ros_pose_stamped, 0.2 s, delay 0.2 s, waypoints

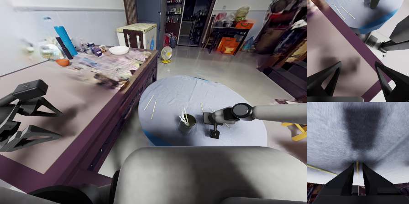R 395 -291 13, 39 -7 -92, 19 98 0, 22. L 210 360 285, 27 -42 -86, -85 -53 0, 89. Base. Camera 63 62 531, 70 0 -71, 0 -100 0
right_pose: {position: {x: 0.3950, y: -0.2909, z: 0.0131}, orientation: {x: 0.095, y: 0.975, z: -0.018, w: 0.200}}
right_gripper: {position: 0.0217}
left_pose: {position: {x: 0.2104, y: 0.3604, z: 0.2853}, orientation: {x: 0.846, y: -0.466, z: 0.227, w: 0.126}}
left_gripper: {position: 0.0893}
base: {forward: 0.0000, left: 0.0000, turn_left: 0.000}

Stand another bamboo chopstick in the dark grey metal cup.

right_pose: {position: {x: 0.3951, y: -0.2909, z: 0.0131}, orientation: {x: 0.094, y: 0.975, z: -0.015, w: 0.201}}
right_gripper: {position: 0.0234}
left_pose: {position: {x: 0.2112, y: 0.3611, z: 0.2852}, orientation: {x: 0.845, y: -0.468, z: 0.228, w: 0.124}}
left_gripper: {position: 0.0892}
